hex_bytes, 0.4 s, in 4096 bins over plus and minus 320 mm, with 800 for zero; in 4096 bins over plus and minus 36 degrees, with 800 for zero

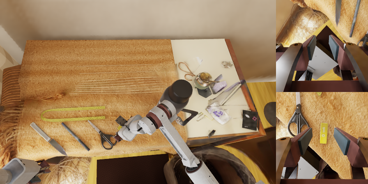R -4 723 148, -20 96 17, 64 0 77, 47. L -258 629 -23, 0 100 0, 66 0 75, 29. Camera 779, 8 91 41, 100 -9 0

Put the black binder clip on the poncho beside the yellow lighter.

6C880E69E8DE8114796398008008008008008009E9
